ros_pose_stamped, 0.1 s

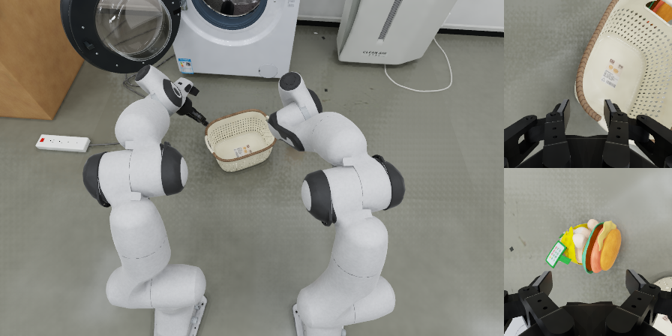R 709 -150 222, 34 -22 -92, -80 45 -40, 85. L 669 257 208, 15 -44 -88, -59 -75 28, 40. Camera -100 1 1175, 50 2 -87, 7 -100 1
right_pose: {position: {x: 0.7086, y: -0.1495, z: 0.2216}, orientation: {x: -0.491, y: 0.847, z: -0.184, w: 0.091}}
right_gripper: {position: 0.0847}
left_pose: {position: {x: 0.6686, y: 0.2575, z: 0.2075}, orientation: {x: 0.926, y: -0.291, z: 0.141, w: 0.195}}
left_gripper: {position: 0.0402}

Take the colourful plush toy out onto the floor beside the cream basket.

right_pose: {position: {x: 0.7043, y: -0.1480, z: 0.2226}, orientation: {x: -0.492, y: 0.848, z: -0.176, w: 0.090}}
right_gripper: {position: 0.0848}
left_pose: {position: {x: 0.6589, y: 0.2598, z: 0.2118}, orientation: {x: 0.928, y: -0.293, z: 0.133, w: 0.190}}
left_gripper: {position: 0.0404}
